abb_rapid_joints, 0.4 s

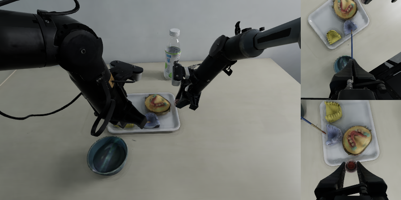R joints 12 118 -76 33 50 -92, 382 -125 62, 6 44 -90, 99 -12 0, 30. L joints -47 93 -67 -2 59 -12, 224 51 161, 16 -14 -98, -57 -82 3, 3. Camera -7 -18 464, 71 0 -71, -2 -100 -2
T_ROB_R: MoveAbsJ [12.3,118.3,-75.7,33.2,49.6,-91.7], vmax, fine, tool0;
T_ROB_R: g_MoveTo 30.4;
T_ROB_L: MoveAbsJ [-46.6,92.5,-67.2,-1.7,58.6,-12.4], vmax, fine, tool0;
T_ROB_L: g_MoveTo 2.9;

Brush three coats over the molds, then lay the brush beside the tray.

T_ROB_R: g_MoveTo 19.5;
T_ROB_L: MoveAbsJ [-48.5,89.5,-69.0,-0.5,62.8,-13.6], vmax, fine, tool0;
T_ROB_L: g_MoveTo 0.0;
